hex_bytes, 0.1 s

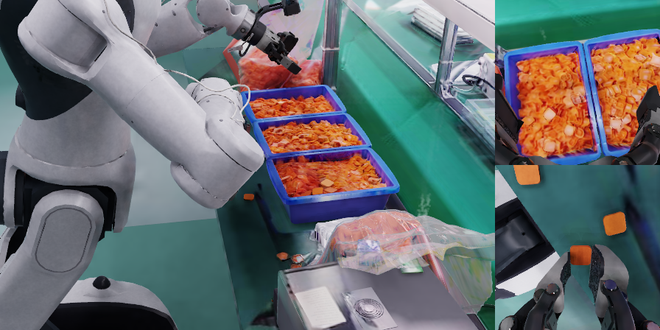R -44 758 1181, 10 96 27, 94 0 -34, 20. L 119 573 1476, 82 58 6, 5 3 -100, 121. Camera 787, 0 51 86, 100 0 0

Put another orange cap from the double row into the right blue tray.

85186E759800800800FFF800800800800800800000
